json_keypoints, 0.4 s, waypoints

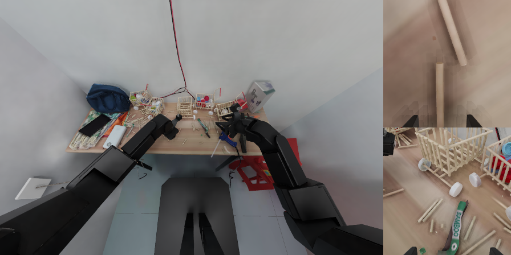R 495 -112 179, 61 61 -50, 71 -71 1, 46. L 495 145 25, 9 -7 -99, -63 -77 0, 32. Base. Camera 218 27 608, 49 0 -87, -1 -100 0
{"right": {"points": [421.8, -185.5, 238.6, 472.3, -89.1, 178.3, 518.6, -135.5, 178.7]}, "left": {"points": [485.3, 154.0, 144.6, 479.2, 125.5, 25.3, 511.8, 165.4, 25.3]}, "base": [0.0, 0.0, 0.000]}

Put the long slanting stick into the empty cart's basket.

{"right": {"points": [421.2, -184.7, 238.8, 472.9, -89.3, 178.1, 518.3, -135.8, 178.5]}, "left": {"points": [486.8, 159.0, 137.0, 480.1, 131.0, 17.5, 513.2, 172.1, 17.7]}, "base": [-0.1, 0.9, 0.001]}
